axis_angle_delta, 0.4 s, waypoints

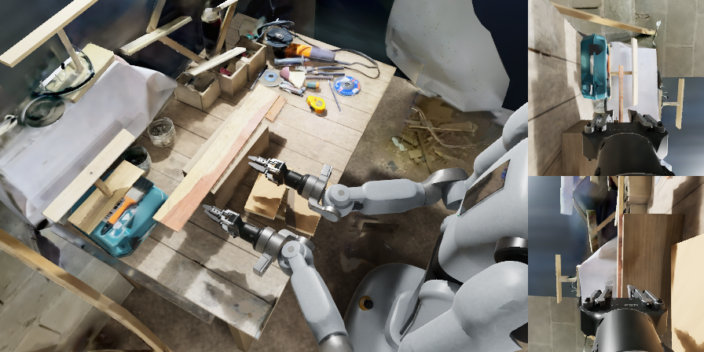R 659 -19 138, 100 -1 0, 0 0 -100, 30. L 691 193 136, 100 -3 0, 0 0 100, 31. Camera 290 566 1130, 26 -47 -84, -88 -47 -1

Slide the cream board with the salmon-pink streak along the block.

right position: 1.7 -0.1 0.0; rotation: -0.92 -0.38 -0.10 0.1; gripper: 3.0
left position: 5.9 -0.2 0.3; rotation: 0.11 -0.93 -0.35 0.4; gripper: 3.0
